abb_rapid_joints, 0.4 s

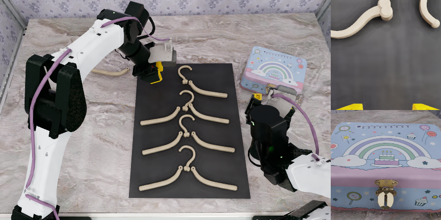R joints 27 78 15 35 46 20, 320 -276 105, 87 -37 -32, -38 -92 2, 53. L joints -22 141 124 -62 29 69, 452 34 55, -3 -50 -86, -100 7 0, 31. Camera 1 -1 704, 44 2 -90, 0 -100 -2
T_ROB_R: MoveAbsJ [27.2,77.8,15.4,35.1,46.3,19.6], vmax, fine, tool0;
T_ROB_R: g_MoveTo 53.3;
T_ROB_L: MoveAbsJ [-22.0,141.1,124.3,-61.6,28.6,69.2], vmax, fine, tool0;
T_ROB_L: g_MoveTo 30.9;

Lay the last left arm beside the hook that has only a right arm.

T_ROB_R: g_MoveTo 53.4;
T_ROB_L: MoveAbsJ [-14.4,136.8,121.8,-63.1,25.1,77.0], vmax, fine, tool0;
T_ROB_L: g_MoveTo 31.4;
